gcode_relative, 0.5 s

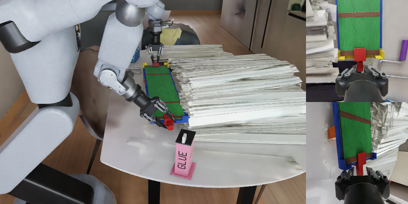R 424 -104 56, 71 -2 -70, 70 -4 71, 40. L 418 510 55, 0 -1 -100, -100 -2 0, 20. Camera 300 -928 604, 7 87 -48, 100 -7 1

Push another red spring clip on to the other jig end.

T1 G91 G1 X-0.1 Y-3.5 Z1.0 A2.6 B4.7 C3.3 S42.1
T2 G91 G1 X0.4 Y0.0 Z0.5 A0.0 B0.0 C0.0 S5.9
